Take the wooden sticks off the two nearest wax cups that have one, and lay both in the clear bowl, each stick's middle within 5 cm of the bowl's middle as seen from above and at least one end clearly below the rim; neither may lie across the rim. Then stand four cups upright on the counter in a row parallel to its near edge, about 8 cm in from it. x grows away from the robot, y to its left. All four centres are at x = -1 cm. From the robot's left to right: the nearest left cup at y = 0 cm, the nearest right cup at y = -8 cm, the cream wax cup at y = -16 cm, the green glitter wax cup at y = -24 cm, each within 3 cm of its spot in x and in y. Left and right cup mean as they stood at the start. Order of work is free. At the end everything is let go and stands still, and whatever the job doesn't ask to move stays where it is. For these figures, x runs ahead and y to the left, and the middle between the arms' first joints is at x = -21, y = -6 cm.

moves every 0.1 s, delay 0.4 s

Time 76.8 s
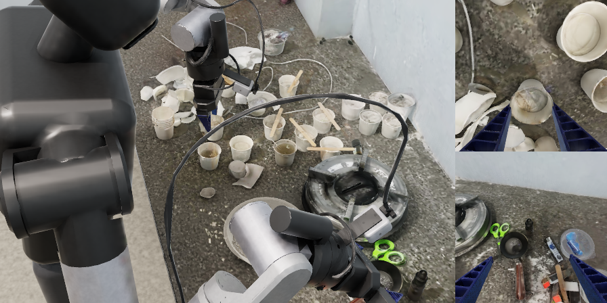C544 R568702389572560535545499411104e471695347 L493736522512599497476500403055e435636549

L504474500
L503491500
hold
hold
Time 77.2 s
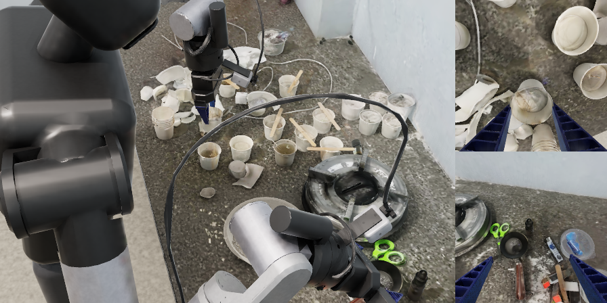C544 R568702389572560535545499411104e471695347 L492725521511599497477500403055e434632549

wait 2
L499494490
L498488480
L499487472
L499489468
L498493466
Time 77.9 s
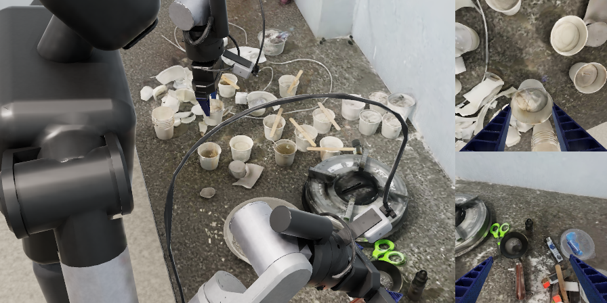C544 R568702389572560535545499411104e471695347 L493723521512599497476500403055e433629549

L498496466
L497498465
L497499466
L496499466
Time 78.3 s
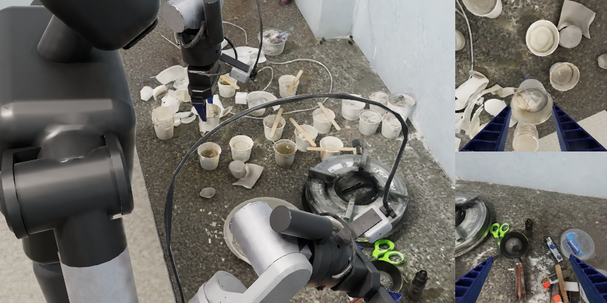C544 R568702389572560535545499411104e471695347 L491718508511599498477500403055e438631548

L496499466
L497499466e525523489
L497500466e527524486
L496500465
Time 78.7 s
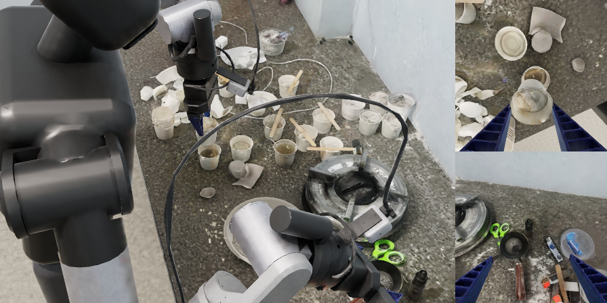C544 R568702389572560535545499411104e471695347 L489718495512599498477500403055e446636546

L496499466
L497499466
L497500466
L497501466
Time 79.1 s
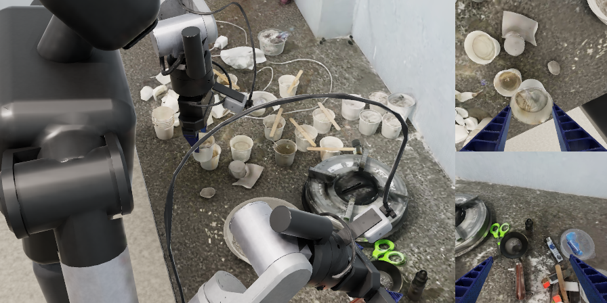C544 R568702389572560535545499411104e471695347 L488718483512599498477500403055e455643542

L497501466e530500473
L497508469e527499474
L498514473
L498522484
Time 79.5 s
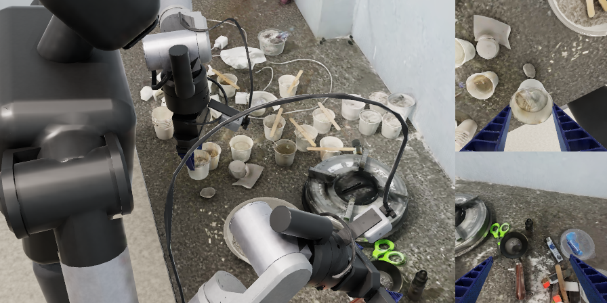C544 R568702389572560535545499411104e471695347 L486718469512599497477500403055e467649533

L499523494
L498522498e500504498
L499517498e501501499
L501513500
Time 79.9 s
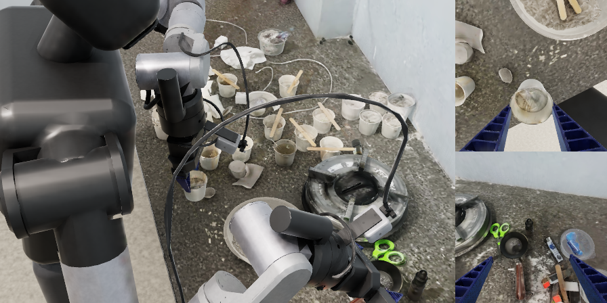C544 R568702389572560535545499411104e471695347 L485722457512599497476500403055e476651523

L500511499
L498510499
L499508499
L500506499
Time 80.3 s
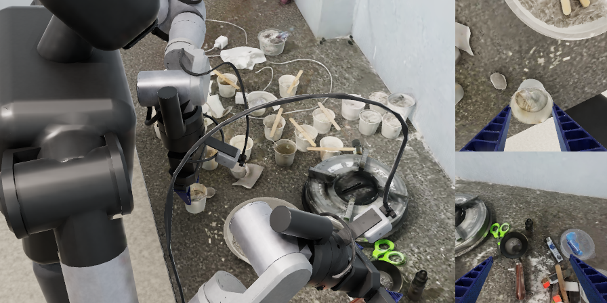C544 R568702389572560535545499411104e471695347 L484730456512599497476500403055e477654522

L500505499
L500506499
L500506499
L500504499
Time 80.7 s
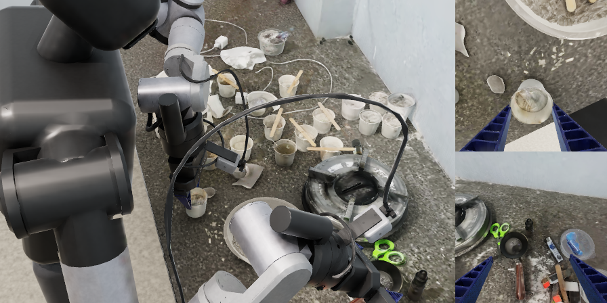C544 R568702389572560535545499411104e471695347 L484733456512599498476500403055e476656521

L500502498
L500501498499500500517
L500501499499500500517
L500501500500500500513
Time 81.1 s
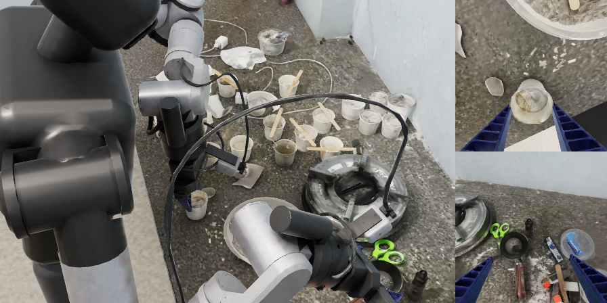C544 R568702389572560535545499411104e471695347 L484735457512599498476500403055e476657521

hold
hold
hold
hold
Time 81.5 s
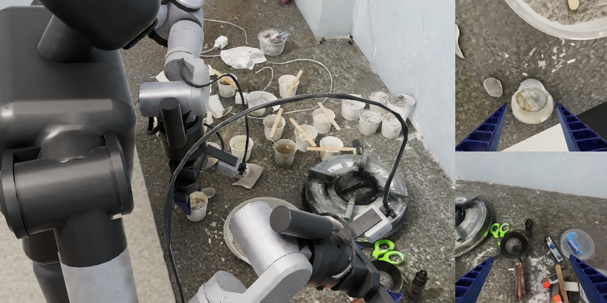C544 R568702389572560535545499411104e471695347 L484736456512599497476500403070e475657522

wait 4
L500488500
L500477501
L505473510
L506475520
L507483528
L508491531
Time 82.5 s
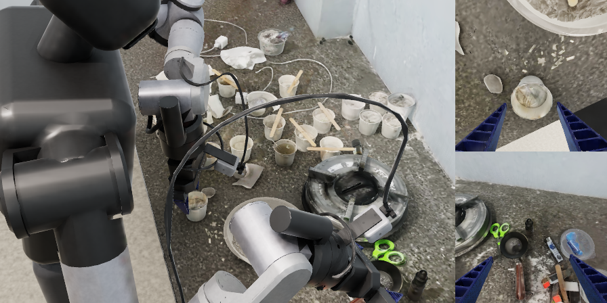C544 R568702389572560535545499411104e471695347 L483733456511599497476500403071e475656522

L506497533
L505499533
L506499534
L506500534
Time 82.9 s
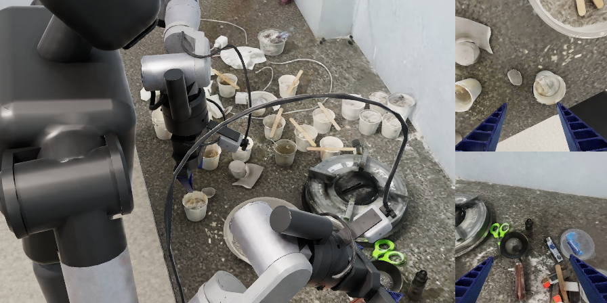C544 R568702389572560535545499411104e471695347 L486725467512599497476500403071e470647531

L504500520
L503501517
L504501519
L504501522
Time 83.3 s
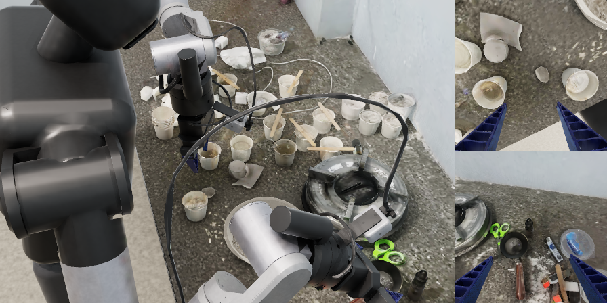C544 R568702389572560535545499411104e471695347 L488725479512599497475500403071e461642539

L502501512e490501505
L502502509e492503503
L502503509
L503503510
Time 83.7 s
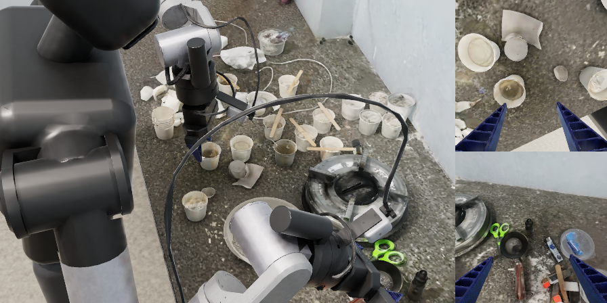C544 R568702389572560535545499411104e471695347 L490725488512599497475500403071e454639543

L502503509
L501503507
L501502506
L501502506
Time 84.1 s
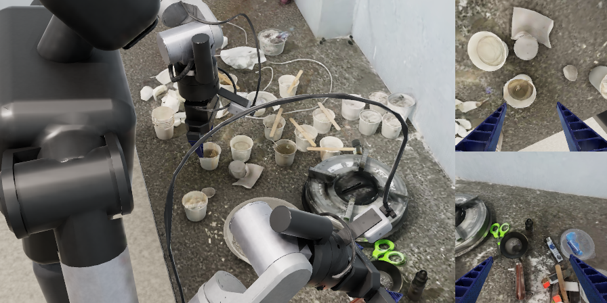C544 R568702389572560535545499411104e471695347 L491727491512599497476500403071e450639545

L501502506
L501502505
L501501504
L500500502
